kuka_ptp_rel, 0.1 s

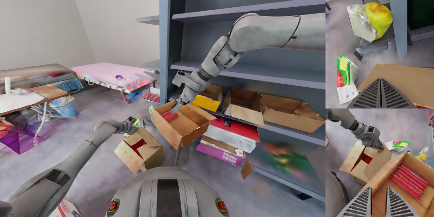R joints 68 -54 -104 -119 86 -59 17, 500 -39 653, 25 42 -87, 94 -32 12, 29. L joints 36 34 20 -92 -4 46 -26, 655 245 324, 64 -22 -74, -55 -80 -24, 0. Base. Camera 38 24 987, 81 0 -58, 0 -100 0

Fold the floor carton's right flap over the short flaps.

R: GRIP(30.3)
L: PTP_REL {A1 1.27, A2 0.12, A3 -0.40, A4 -0.05, A5 -0.03, A6 -1.31, A7 0.55}
